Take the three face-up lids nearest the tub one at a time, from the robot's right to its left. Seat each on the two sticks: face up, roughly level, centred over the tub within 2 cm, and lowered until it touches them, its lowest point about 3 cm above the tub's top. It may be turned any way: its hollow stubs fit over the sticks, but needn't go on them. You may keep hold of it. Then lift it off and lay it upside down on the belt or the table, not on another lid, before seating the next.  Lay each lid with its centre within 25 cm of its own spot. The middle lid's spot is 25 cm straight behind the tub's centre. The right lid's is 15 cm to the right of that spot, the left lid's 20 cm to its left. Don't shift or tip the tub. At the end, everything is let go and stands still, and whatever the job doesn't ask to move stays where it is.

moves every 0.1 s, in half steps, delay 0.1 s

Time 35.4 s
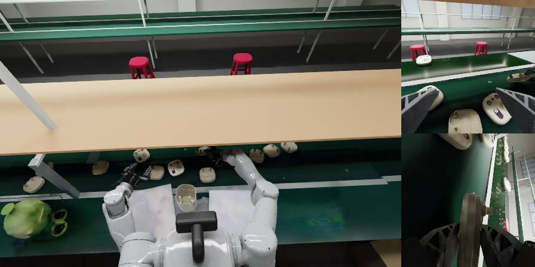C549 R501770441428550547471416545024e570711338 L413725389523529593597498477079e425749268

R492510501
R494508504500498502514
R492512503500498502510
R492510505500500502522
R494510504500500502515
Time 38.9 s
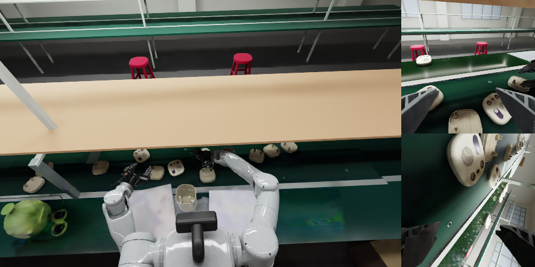C549 R475760427417545532448416484078e569700343 L413725389523529593597498477079e425749268

R428516439529452482500e450472523
R453514453521462485500e463476517
R474510470513476491500e477486510
R493506489506492494500e492494503
hold
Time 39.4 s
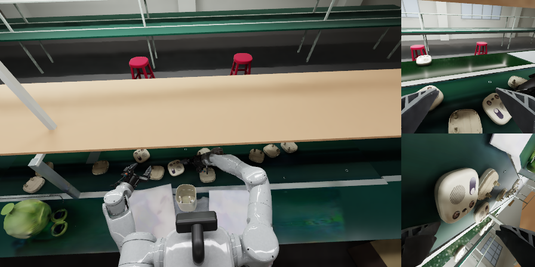C549 R464762417415550516449426456078e560696347 L413725389523529593597498477079e425749268

hold
R504502502
R504502502
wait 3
R496528504
R490554505
R484572499
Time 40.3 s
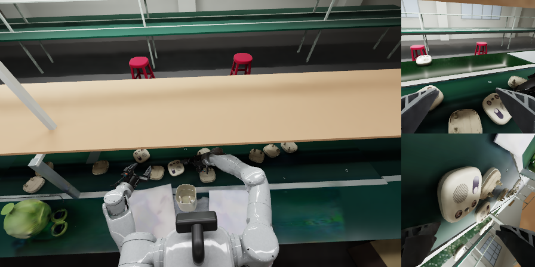C549 R463767418415549516449427455078e557698347 L413725389523529593597498477079e425749268

R484570501498502500500
R484550499
R482534495
R476516494
R472510494
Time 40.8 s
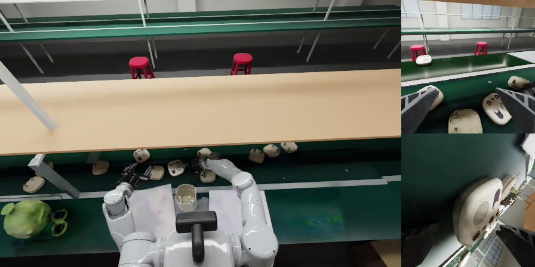C549 R459777418415549517448426456078e547705346 L413725389523529593597498477079e425749268

R466506492
R461506489
R473502490498500500489
R488500493498500500489
R496492500498500500481
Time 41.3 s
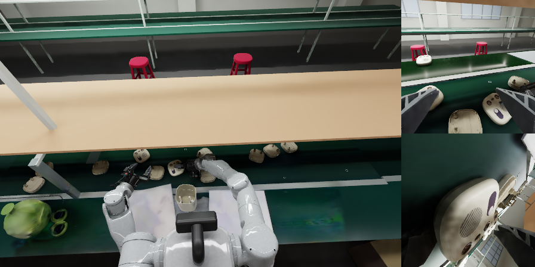C549 R453777417415550517448427456068e543706346 L413725389523529593597498477079e425749268

R496484500500500500486
R490478499500500500479
R488476497500498502484
R486478497500498502476
R486484497498500500483
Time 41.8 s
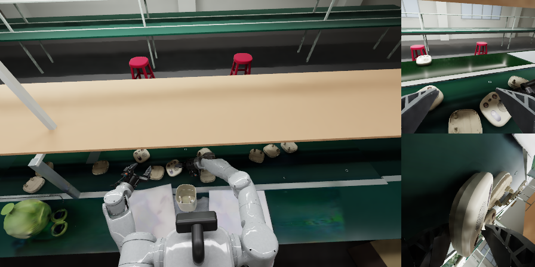C549 R452773417415550517448427456033e545703347 L413725389523529593597498477079e425749268

R484484495498500500475
R483482491500500502478
R494442496500500502480
R508404501498498502481
R507422509502498502484
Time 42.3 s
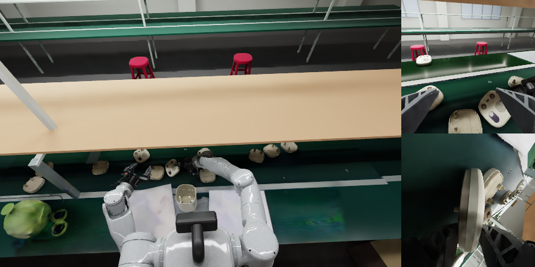C549 R450766416415551517447426457024e548700348 L413725389523529593597498477079e425749268

R500466506502500502485
R494498494500500500485
R496500496
hold
hold
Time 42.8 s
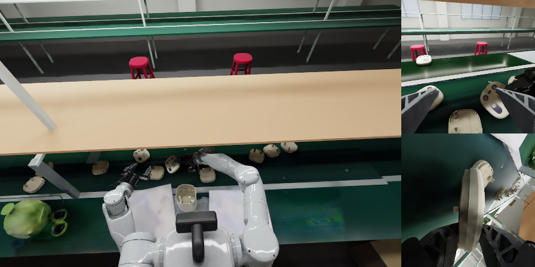C549 R451759417415550517448427456024e554695348 L413725389523529593597498477079e425749268

hold
R509470479493500512490
R521440455489500521490
R532420444488500525490
R532410436488498525490
R535408432486496525490
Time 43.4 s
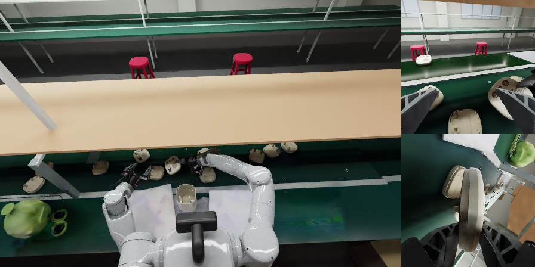C549 R455747408409538513460417463024e566693346 L413725389523529593597498477079e425749268

R537410430486496525490
R539418425486496523490
R542426419486496523490
R537446424487496519490
R533464434489496515490
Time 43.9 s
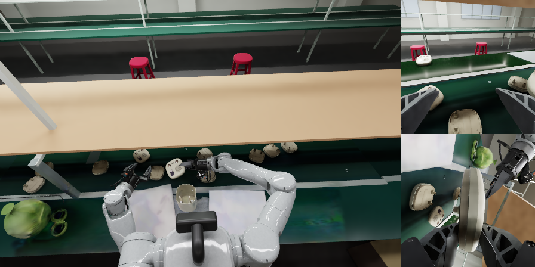C549 R466726387402518506481405474024e587689336 L413725389523529593597498477079e425749268

R530470438489496515490
R519482461493498510490
R521492457493496510490
R528490442491496511490
R535494434487496511490
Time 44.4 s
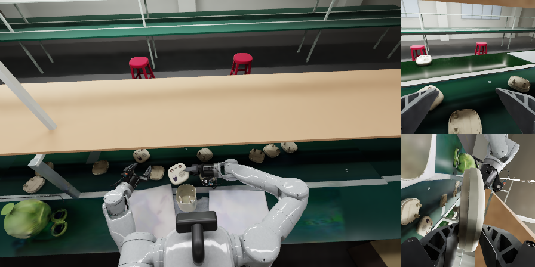C549 R472720374400507502493402481024e596689328 L413725389523529593597498477079e425749268

R519496457491496507490
R521504455491496509490
R526504444491496511490
R528510444489496509490
R521506455491496507490
